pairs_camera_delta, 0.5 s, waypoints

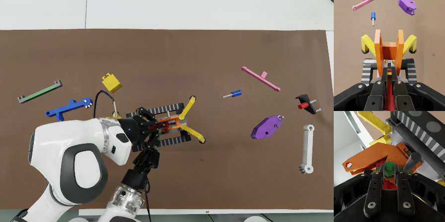R -42 114 599, 41 -76 50, -57 21 79, 22. L -17 48 570, 72 -7 69, 20 97 -11, 9. Camera 748, 0 -11 -99

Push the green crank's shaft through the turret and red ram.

R: position x=+0 y=+0 z=+0 grip=+15 | L: position x=+0 y=+1 z=+0 rotation rx=-0.1 ry=+0.1 rz=-0.1 grip=+15
